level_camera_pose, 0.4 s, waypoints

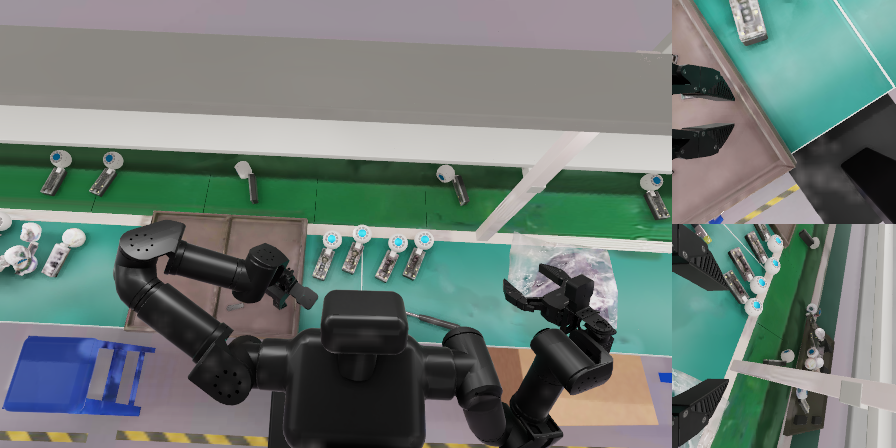R 498 1006 284, -31 59 74, 93 2 38, 108. L -144 1222 256, 0 100 0, -60 0 -80, 31. Camera 1276, 1 92 39, 100 -1 0
R624751321469559574593502538108 L464805314500600500440500420031

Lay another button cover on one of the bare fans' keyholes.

L456806329500600500455500411032
